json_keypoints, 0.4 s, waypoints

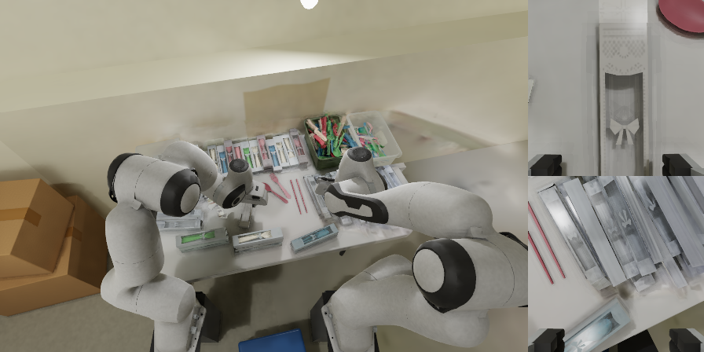R 347 -294 197, -1 -1 -100, -26 -97 1, 69. L 417 77 51, -1 0 -100, -17 -99 0, 67. Camera -164 -18 1148, 55 1 -84, -1 -100 -2
{"right": {"points": [348.2, -292.6, 317.2, 358.8, -251.1, 196.7, 335.9, -336.7, 197.8]}, "left": {"points": [417.9, 77.1, 171.2, 409.8, 34.4, 51.2, 424.2, 120.1, 51.2]}}

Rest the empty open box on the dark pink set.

{"right": {"points": [347.9, -292.9, 317.6, 358.2, -250.3, 197.2, 336.0, -337.4, 198.1]}, "left": {"points": [421.5, 72.5, 172.7, 414.2, 27.9, 52.8, 428.5, 116.3, 52.5]}}
